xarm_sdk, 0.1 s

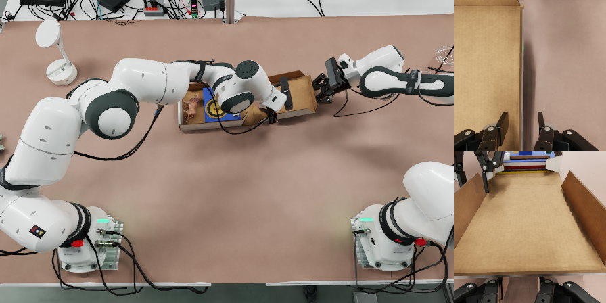R 526 -325 30, -4 70 -71, 100 6 0, 40. L 422 -171 50, 2 -37 -93, -100 -9 1, 40. Camera -91 14 1037, 34 1 -94, 0 -100 -1
right.set_servo_cartesian([525.9, -325.3, 30.0, 179.7, -44.7, 93.7])
right.set_gripper_position(380)
left.set_servo_cartesian([422.4, -171.0, 49.6, 179.1, -22.0, -84.6])
left.set_gripper_position(385)

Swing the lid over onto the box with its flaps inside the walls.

right.set_servo_cartesian([525.9, -325.3, 30.0, 179.7, -44.6, 93.8])
right.set_gripper_position(379)
left.set_servo_cartesian([421.7, -161.1, 82.1, 179.3, -21.7, -84.8])
left.set_gripper_position(377)
